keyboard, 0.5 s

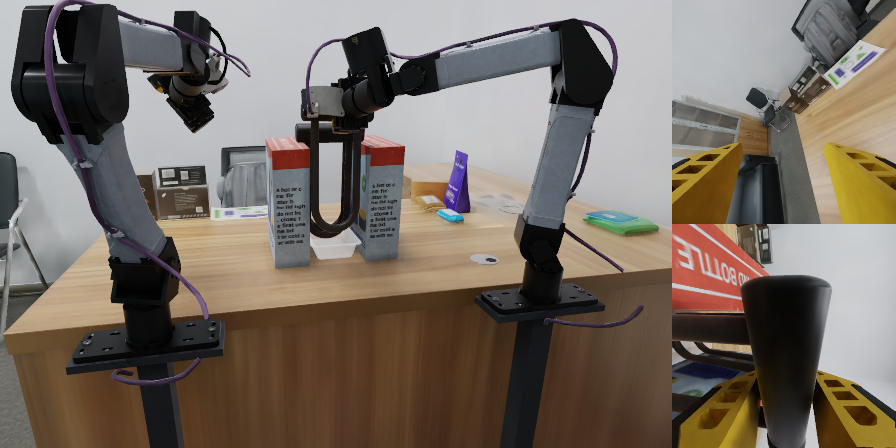R 0 38 919, -41 22 88, -5 -97 22, 41. L -333 25 931, -46 33 82, 60 80 1, 76. Camera 372, 0 30 96, 100 0 0

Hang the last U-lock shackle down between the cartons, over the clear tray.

R> a6 f15 w22 i5 e7 j1 x41
